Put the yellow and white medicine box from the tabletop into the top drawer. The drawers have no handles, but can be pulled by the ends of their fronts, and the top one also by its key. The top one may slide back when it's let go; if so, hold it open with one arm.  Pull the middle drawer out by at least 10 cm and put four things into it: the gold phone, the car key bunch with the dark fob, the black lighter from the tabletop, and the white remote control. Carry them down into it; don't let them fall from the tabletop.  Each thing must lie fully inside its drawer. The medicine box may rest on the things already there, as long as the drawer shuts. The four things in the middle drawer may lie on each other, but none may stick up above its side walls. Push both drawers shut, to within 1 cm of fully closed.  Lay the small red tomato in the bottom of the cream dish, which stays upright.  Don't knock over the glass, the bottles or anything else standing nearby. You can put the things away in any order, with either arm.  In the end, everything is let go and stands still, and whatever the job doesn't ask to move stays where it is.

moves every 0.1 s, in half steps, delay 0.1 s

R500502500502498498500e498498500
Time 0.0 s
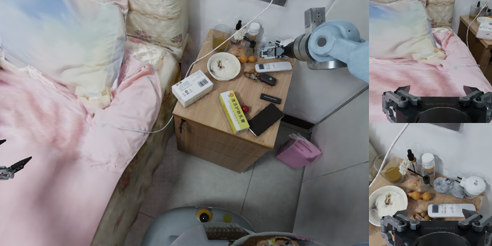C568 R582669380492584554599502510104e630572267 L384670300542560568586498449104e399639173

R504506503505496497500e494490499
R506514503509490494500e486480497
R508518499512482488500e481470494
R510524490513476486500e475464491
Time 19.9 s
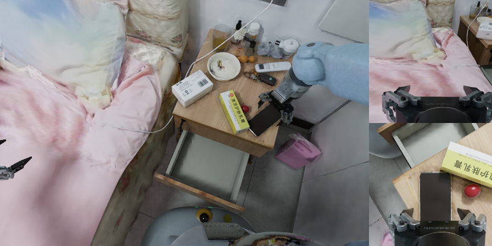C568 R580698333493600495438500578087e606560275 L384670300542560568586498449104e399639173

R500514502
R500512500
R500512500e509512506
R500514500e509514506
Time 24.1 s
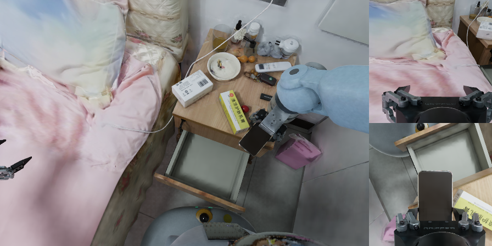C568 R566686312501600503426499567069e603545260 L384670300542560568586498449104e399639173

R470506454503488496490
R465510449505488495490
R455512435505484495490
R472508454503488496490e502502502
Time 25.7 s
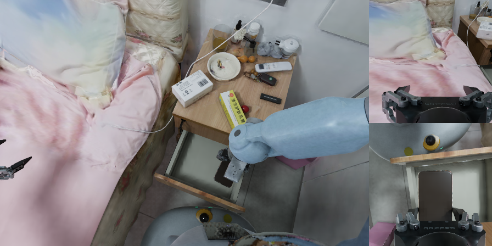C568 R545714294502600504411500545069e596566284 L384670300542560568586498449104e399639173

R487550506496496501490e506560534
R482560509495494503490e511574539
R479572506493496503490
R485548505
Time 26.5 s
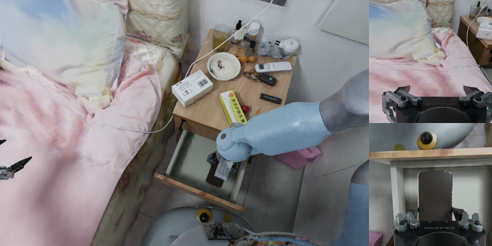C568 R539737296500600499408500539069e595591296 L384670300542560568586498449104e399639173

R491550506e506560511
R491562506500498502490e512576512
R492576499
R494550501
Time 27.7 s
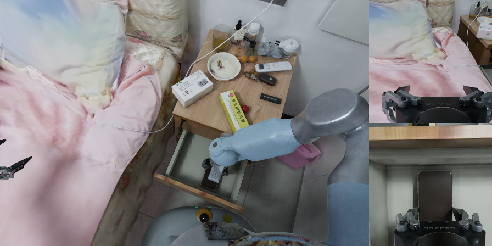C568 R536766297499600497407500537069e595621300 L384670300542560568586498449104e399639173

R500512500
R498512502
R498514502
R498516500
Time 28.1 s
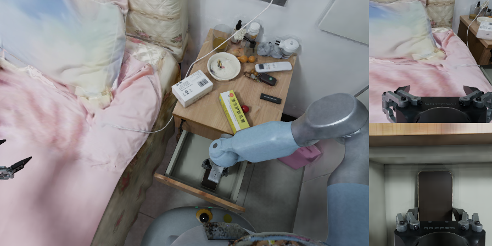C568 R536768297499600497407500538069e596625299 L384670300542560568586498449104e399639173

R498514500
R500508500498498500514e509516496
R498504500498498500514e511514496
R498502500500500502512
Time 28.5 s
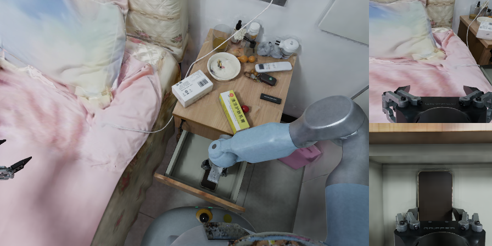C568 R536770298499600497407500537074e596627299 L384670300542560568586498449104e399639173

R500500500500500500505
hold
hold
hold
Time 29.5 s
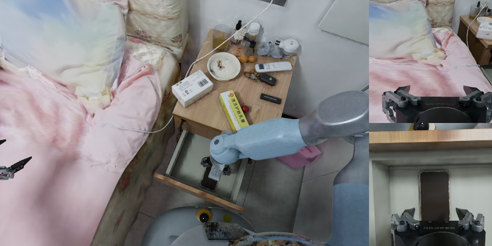C568 R537758298499600496408500539082e601619298 L384670300542560568586498449104e399639173

R499384504502520502500
R501384504502526502500
R501384504500528502500
R499384506501528504500
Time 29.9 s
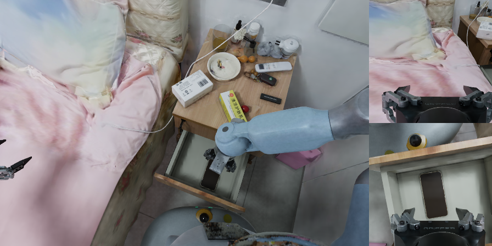C568 R537735298498600496415500553082e610605294 L384670300542560568586498449104e399639173

R501384506501528504500e532420467
R501384504502528502500e525414464
R504384511502528500500
R504386509502528502500
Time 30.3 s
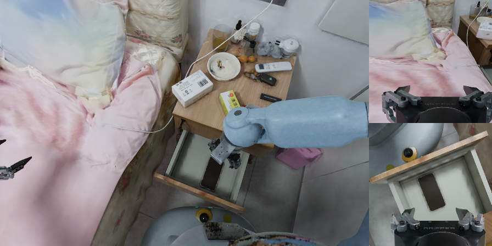C568 R538712299495600496429499570082e617590287 L384670300542560568586498449104e399639173

R503386515502530502500
R513396527502534502500e518422446
R523406541501536504500e514418444
R540434560504534501496
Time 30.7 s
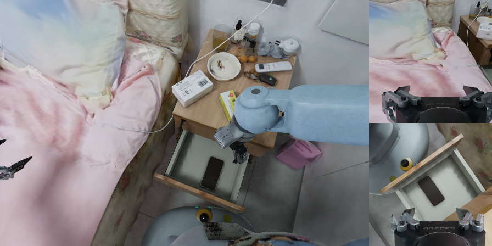C568 R539690301493600496446499584082e622579278 L384670300542560568586498449104e399639173

R543456563504534501500
R536474549502526502500
R535486551500524502495e494464479
R541496556500526502500e482458485
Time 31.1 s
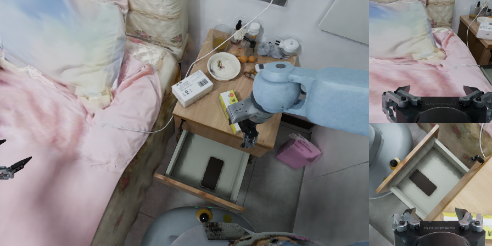C568 R546682311491600499465498594078e626573272 L384670300542560568586498449104e399639173

R552498571502526498500
R551500568502526500495
R545504565500526502495
R547506564500526502500e481482503
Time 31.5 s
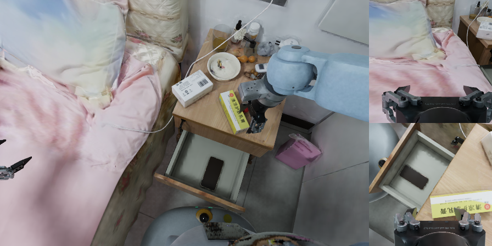C568 R555682323490599501482497598073e624569270 L384670300542560568586498449104e399639173

R531504542500516500500e472470499
R536500547502516498500
R539504554500520500500
R549508566500526502500e480494511
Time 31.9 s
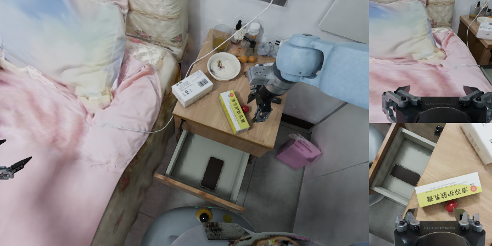C568 R561682332489599501495498600071e621566270 L384670300542560568586498449104e399639173

R531506540500516502500e475482506
R536502545502516498492
R539502554502520500492
R551506566500526500494
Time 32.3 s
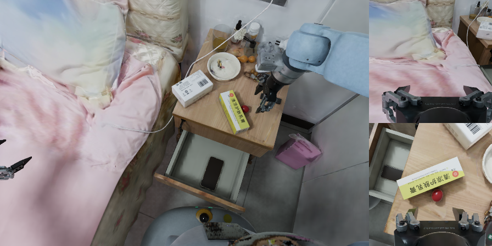C568 R568683341488599503508498600067e618565272 L384670300542560568586498449104e399639173

R533504541500516500500e475494514
R533504543500516500500e467490514
R541502554500520498500
R553504567500526500500
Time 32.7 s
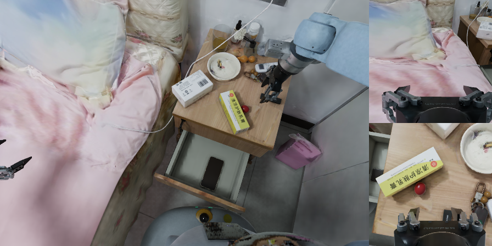C568 R574684351488599504521499598064e614566275 L384670300542560568586498449104e399639173

R533506541500516500500
R533506541502516500492e477504516
R534504545500518500492e468504521
R546504551500518498494
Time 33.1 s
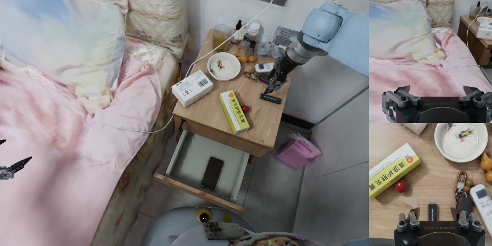C568 R580685359487599505534500594060e612569279 L384670300542560568586498449104e399639173

R535504543500516500500
R522504526500510500500
R516502521500508500500e480500511
R517502519500508500500e476498510
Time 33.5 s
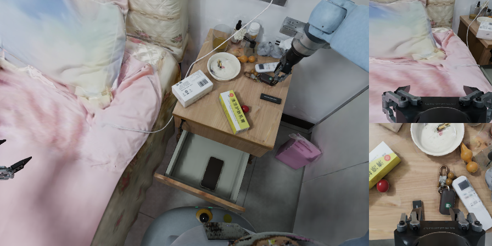C568 R586686367487599506542500591056e609572282 L384670300542560568586498449104e399639173

R521502520500508498500
R518502515500506498500
R514502513500506500500
R512502512
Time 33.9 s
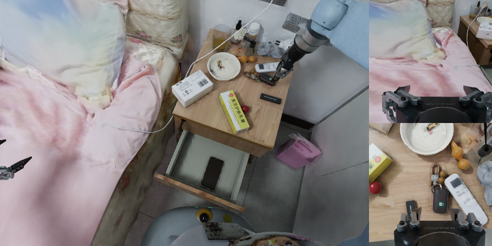C568 R588686370488599507546500589056e606572284 L384670300542560568586498449104e399639173

R512504512500506500500e486504508
R512504512e484502507
R511502508
R508500503
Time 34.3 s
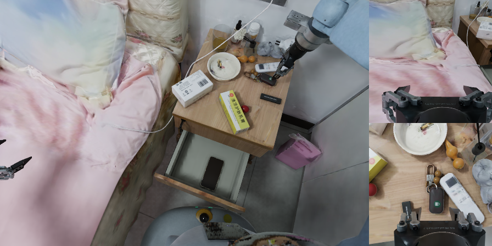C568 R590686372488599507549500587056e604573285 L384670300542560568586498449104e399639173

hold
hold
R500526500
R498550502
R496556499
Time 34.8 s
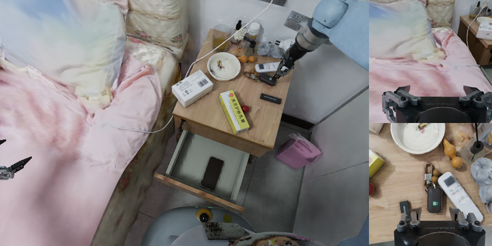C568 R590689373488599507549500587056e604574286 L384670300542560568586498449104e399639173

R496544501
R495532503
R495528503
R495526503
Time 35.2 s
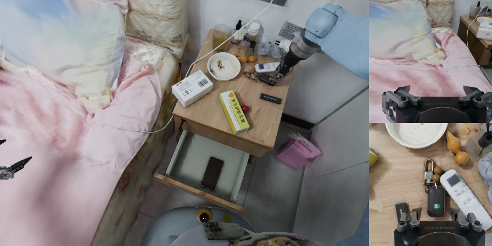C568 R590697372488599507549500587056e604579289 L384670300542560568586498449104e399639173

R495524505
R497514504e489504506
R498504502e489498504
R504500503500502498460
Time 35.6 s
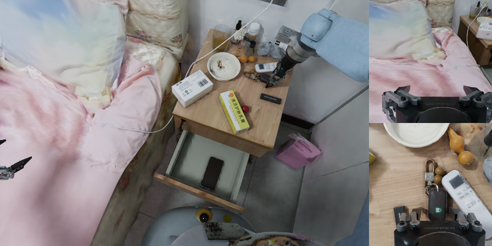C568 R589701373487599506549501587056e603581290 L384670300542560568586498449104e399639173

R502498502500502498460
R502500502500500498460
R502500502500500500465
R502500500502500500465
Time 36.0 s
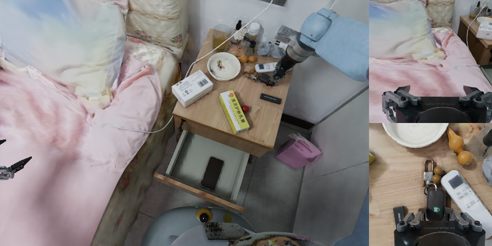C568 R589701373488599507550500587035e602581290 L384670300542560568586498449104e399639173

R502500500502500500465
R502484498
R504470499
R506448499
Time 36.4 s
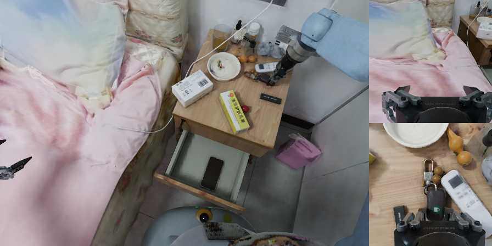C568 R589700373488599507549500587035e603579289 L384670300542560568586498449104e399639173

R509436498
R506434499
R506438499
R504466499
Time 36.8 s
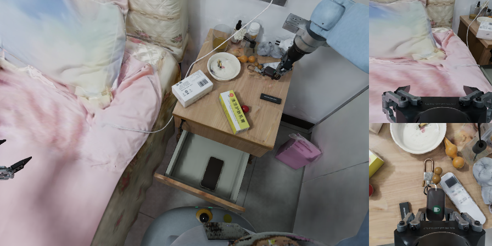C568 R590688372487599507549500587035e603574286 L384670300542560568586498449104e399639173

R502488500
hold
hold
R485502473500490498490
R467500449502480498490
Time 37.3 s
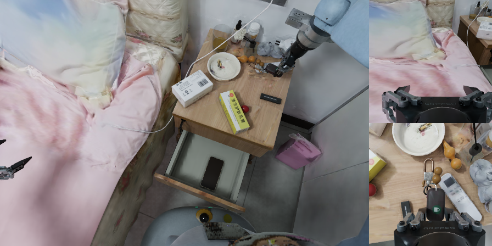C568 R590685372488599508549499587035e603571285 L384670300542560568586498449104e399639173

R471498460502486500490
R469498460502486500490
R464500451504480501490
R453498436504474501490
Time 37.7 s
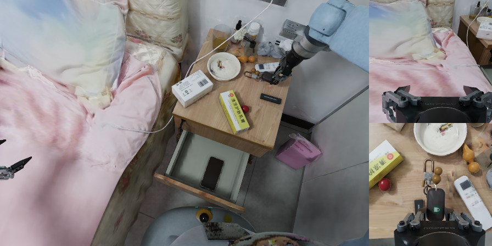C568 R584685363488599508538497592035e604565280 L384670300542560568586498449104e399639173

R467498455502482500490
R466498455502482500490
R462498450504478499490
R451498436504476501490
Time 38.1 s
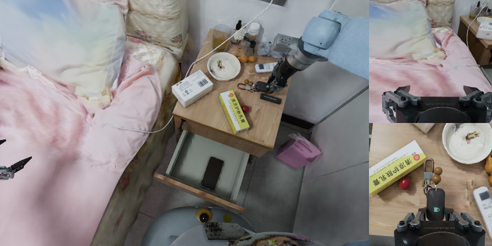C568 R578685354487599508525495597035e605560275 L384670300542560568586498449104e399639173

R466500455502484500490
R468500453502482500490
R462498450504478499490
R451498436504476501490
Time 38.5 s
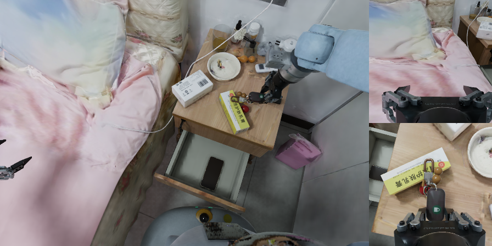C568 R571685344487599509511493599035e605555271 L384670300542560568586498449104e399639173

R466498455502484500490e509488481
R466498455502482500490
R462498450504478501490
R451498436504474501490
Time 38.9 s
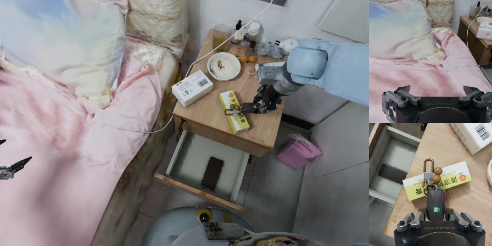C568 R564685335486599509497491600035e606552267 L384670300542560568586498449104e399639173

R467498455502484500490
R467498455502482500490
R462498450504478499490
R451498436504474499490
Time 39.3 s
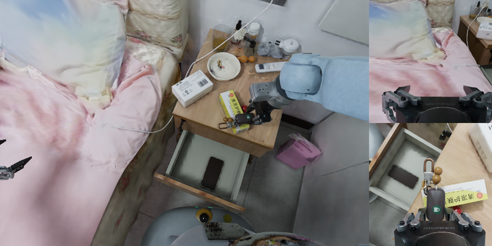C568 R557685325485598509484489598035e606549264 L384670300542560568586498449104e399639173

R466500455504482501490
R467506455504482501490
R460510450504476499490
R452512440502472498490
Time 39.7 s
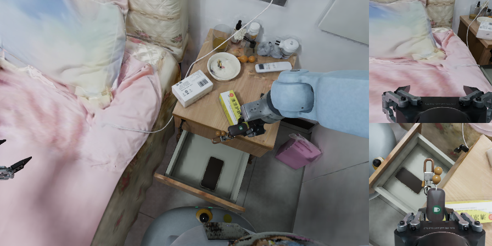C568 R550686316484598510470486594035e604547262 L384670300542560568586498449104e399639173

R454528451504472501490e496512520
R459544460504470501490e498524534
R462548461502474500490
R470556476502478500490
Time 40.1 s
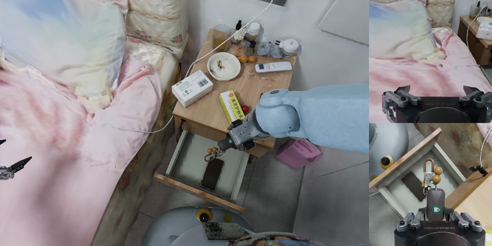C568 R542692307483598509452483586035e602550266 L384670300542560568586498449104e399639173

R474566487502478500490
R479574492502478498490e492556564
R486548497502486500490e510548545
R484546501502488502490
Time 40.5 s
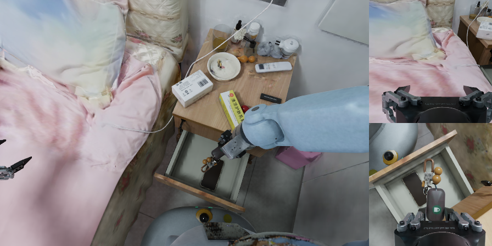C568 R538704304483598508439483577035e598557276 L384670300542560568586498449104e399639173

R482558511504484501490
R483574505502482498490e490566555
R489550504502490500490e512558537
R485548503500490502490
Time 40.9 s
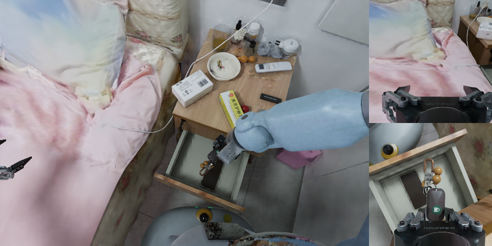C568 R535715306482598509431481570035e596566284 L384670300542560568586498449104e399639173

R482560507502484500490
R482574507502482498490e490572543
R491550504502488500490e513562527
R487548506502492502490
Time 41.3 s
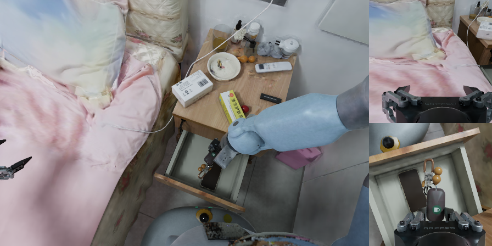C568 R532728306482598508423481561035e594578292 L384670300542560568586498449104e399639173

R484560509502486500490
R482574507502484498490
R489550506502490500490e513564517
R487548506502494500490e524570515
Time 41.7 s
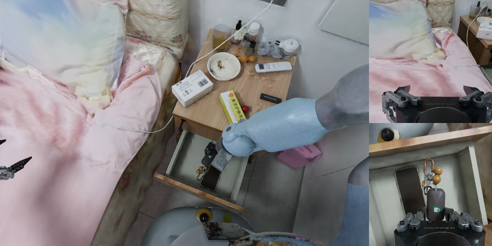C568 R530739307481598508418480553035e592589296 L384670300542560568586498449104e399639173

R482560509502496502490
R479572506500494500490
R486548508
R486546510e513564504
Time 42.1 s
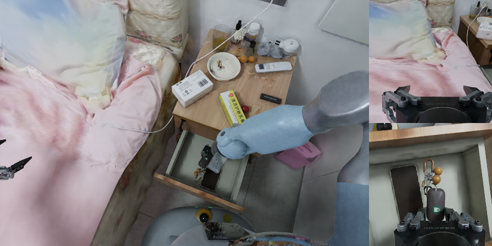C568 R527751308481598507416480550035e592602299 L384670300542560568586498449104e399639173

R484548511e522574502
R485552503
R487536506
R490530508
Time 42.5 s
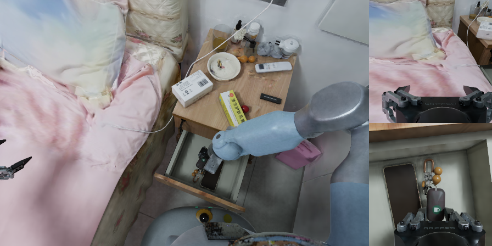C568 R525760309481598507416480550035e593614300 L384670300542560568586498449104e399639173

R495526507e519542495
R497522504e526544493
R498514502
R495510503
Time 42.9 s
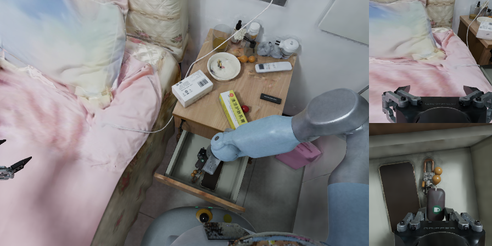C568 R524765309481598507416480550035e595620300 L384670300542560568586498449104e399639173

R497512504
R498514502e511524496
R496514501e513526494
R498514502
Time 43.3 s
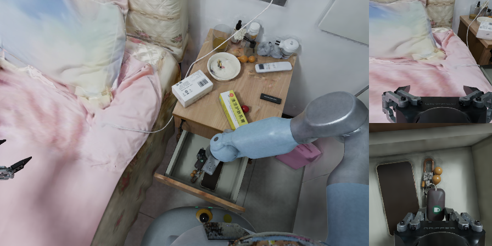C568 R524767310481598508416480550035e595623299 L384670300542560568586498449104e399639173

R500508502500500500514
R502504502500500500514
R500500500500500500512
R500500500500500500505
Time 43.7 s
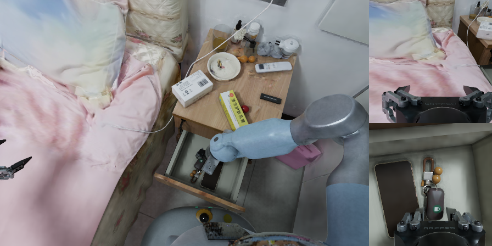C568 R524768310481598508416480550045e596625299 L384670300542560568586498449104e399639173

hold
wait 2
R505472497
R511442496
R515408495502502500500
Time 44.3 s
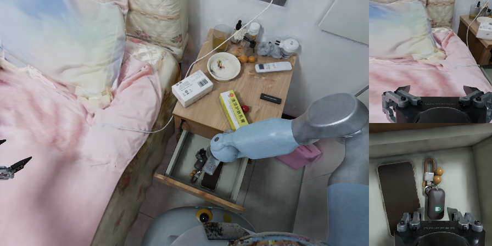C568 R525765309481598507416480550048e598623298 L384670300542560568586498449104e399639173

R518388491500504502500
R517380485498512502500
R517382487500520500500
R513382482500522498500
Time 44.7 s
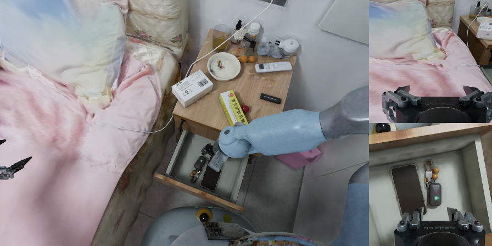C568 R529744308482598508420480556048e607608295 L384670300542560568586498449104e399639173

R515382482498522498500
R515380486498522500500
R517382487500522500500e526406458
R515382486500522498500e516398454
